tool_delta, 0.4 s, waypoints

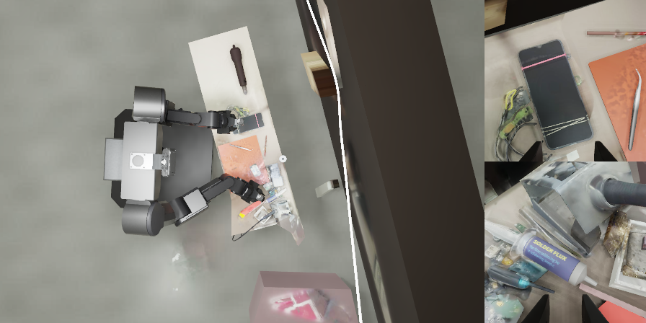R 154 1950 -173, 70 62 -36, -47 1 -88, 20. L 23 1834 168, 58 81 -3, -5 0 -100, 31. Base. Camera 2005, 3 100 0, 100 -3 0

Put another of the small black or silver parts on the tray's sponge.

R473430478541497469501 L500500500500500500501 B500500500
